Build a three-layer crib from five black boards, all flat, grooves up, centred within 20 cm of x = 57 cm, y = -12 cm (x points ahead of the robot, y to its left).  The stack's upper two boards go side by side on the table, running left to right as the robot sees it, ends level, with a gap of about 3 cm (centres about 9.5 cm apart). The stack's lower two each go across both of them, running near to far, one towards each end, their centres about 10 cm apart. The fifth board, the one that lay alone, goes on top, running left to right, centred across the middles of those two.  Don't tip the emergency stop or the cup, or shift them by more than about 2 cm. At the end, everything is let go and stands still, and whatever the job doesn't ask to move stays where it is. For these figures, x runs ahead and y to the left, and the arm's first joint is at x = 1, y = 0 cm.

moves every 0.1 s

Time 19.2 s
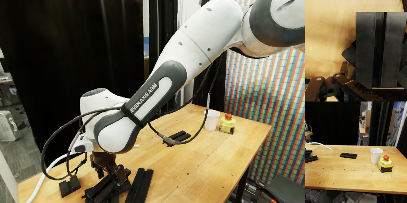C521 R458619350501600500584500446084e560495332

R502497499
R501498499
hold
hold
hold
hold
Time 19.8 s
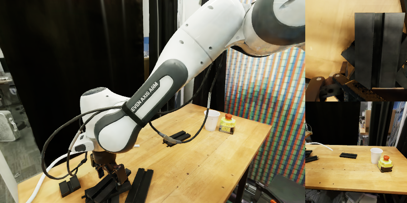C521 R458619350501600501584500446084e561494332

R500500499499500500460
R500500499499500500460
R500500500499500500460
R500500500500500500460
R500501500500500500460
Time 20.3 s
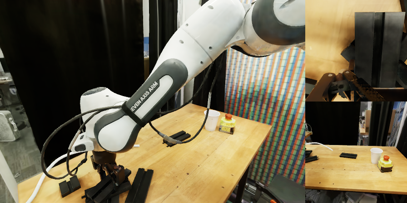C521 R458619349500600500584500445064e561494332

R500501500500500500460
R500501500500500500460
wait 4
R500494500
R500487500
R507469505
R515453510
R538449523500502499490
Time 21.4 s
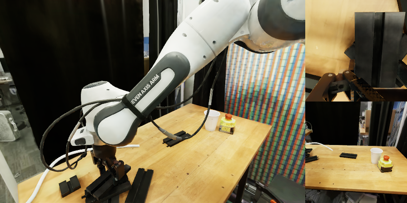C521 R459612352499600500583501444064e564491331

R559451533500503499490
R576462541500504498490
R585472543499505498490
R587481542499506498490
R585486541500506499490
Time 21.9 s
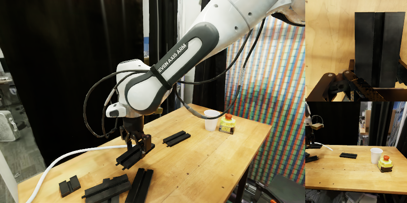C521 R484601370501600499577499437064e580479328

R581491541501506500490
R579494542501507501490
R577499543501507501490
R576502543501508501490
R574507543501507501490
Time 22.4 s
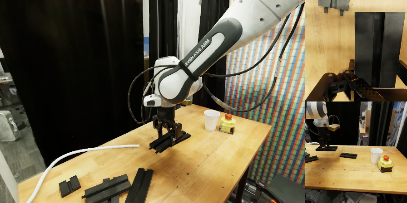C521 R515602389501600499569498428064e592473325

R571511543501507501490
R565519540501507502490
R559525538501507502490
R544531529501506501490
R530536522500505501490
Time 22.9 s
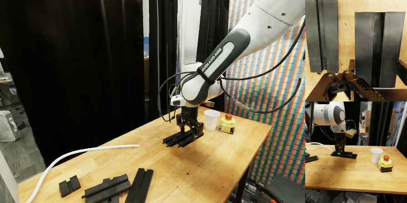C521 R539609403501600500560499420064e597473328

R513532513500503501490
R502527508500502501490
R496517506
R495508505
R495503505
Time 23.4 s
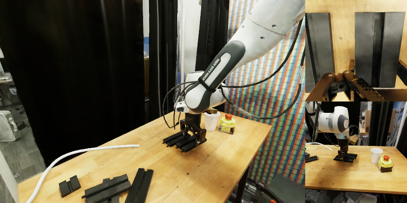C521 R544618405500600499556499417064e596476334

R495500506
R495500506
R495500505
R495500505
R496501504
R496501503
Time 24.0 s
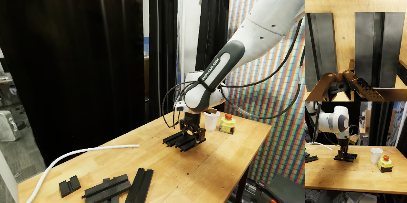C521 R543618406499600500556500417064e596476334

R497502502
R498501501
hold
hold
hold
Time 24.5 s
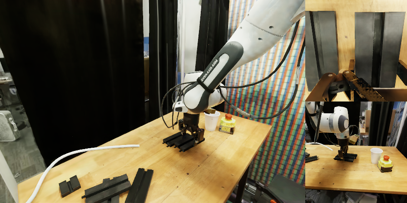C521 R542618406500600500557500418064e595476335

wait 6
R501506499
R501512499
R501518499
R500522500
R499521501
R500518502
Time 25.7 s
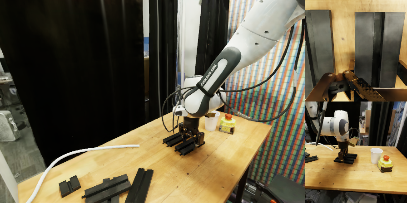C521 R542623405500600499557499418064e594478337

R500514503
R500510504
R500507504
R500504504
R501504504
R501504504
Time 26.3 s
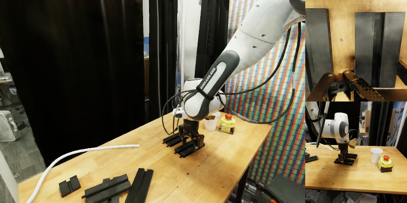C521 R542626405500600499557499418064e593479339

R501504504
R501503503
R500503501
R500503500
R499503500
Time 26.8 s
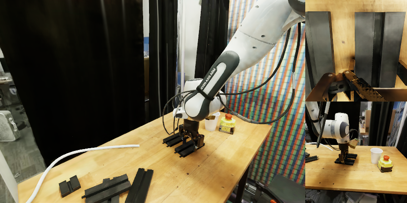C521 R542626406500600500557500418064e593479340

R499503500
R500503500
R500503500
R500503500
R500503500
R500503500
R500503500
R500502500500500500520
